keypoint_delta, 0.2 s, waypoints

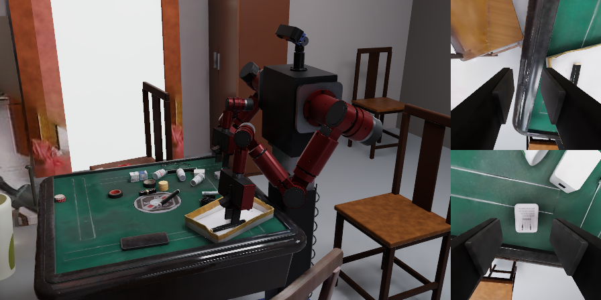R -16 771 1955, -12 99 -7, -51 0 86, 53. L 22 725 1331, -12 99 -6, -50 -1 87, 30. Camera 850, 0 34 94, 100 0 0

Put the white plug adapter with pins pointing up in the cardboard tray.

R500502500497500505502499497 L500501501498499504502499496
